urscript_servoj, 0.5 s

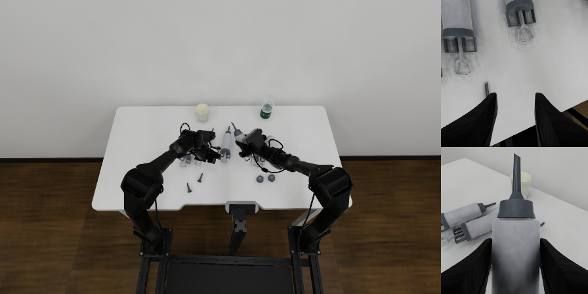R joints 29 99 -48 -29 -20 20, 390 -57 174, 68 56 -47, 64 -77 0, 43. L joints -28 99 -71 -12 53 -4, 309 86 149, 9 -27 -96, -34 -91 22, 37. Camera -164 45 1079, 50 -1 -87, -1 -100 0
servoj([0.5130, 1.7306, -0.8394, -0.5062, -0.3571, 0.3530]) # right
rq_move(140) # right
servoj([-0.4816, 1.7295, -1.2477, -0.2117, 0.9332, -0.0663]) # left
rq_move(156) # left

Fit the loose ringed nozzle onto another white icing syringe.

servoj([0.5612, 1.7912, -1.0050, -0.4844, -0.0115, 0.5334]) # right
rq_move(175) # right
servoj([-0.4761, 1.8627, -1.2209, -0.0808, 0.9471, -0.1678]) # left
rq_move(155) # left
